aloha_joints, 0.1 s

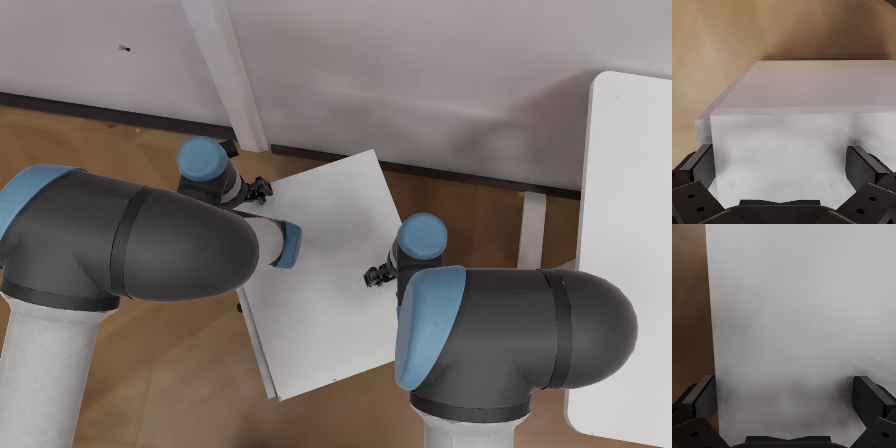R joints -172 -16 96 -167 -88 161, 530 -25 -274, -7 3 -100, -47 88 6, 85. L joints -185 -14 90 -165 -95 -33, 615 317 -275, -2 -8 -100, 47 -88 6, 85. Camera 320 69 989, 23 4 -97, 16 -99 0
[-3.222, -0.242, 1.563, -2.880, -1.649, -0.570, 1.00, -2.995, -0.274, 1.681, -2.909, -1.537, 2.803, 1.00]

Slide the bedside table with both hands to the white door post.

[-3.216, -0.237, 1.543, -2.872, -1.647, -0.539, 1.00, -2.974, -0.270, 1.684, -2.914, -1.524, 2.837, 1.00]
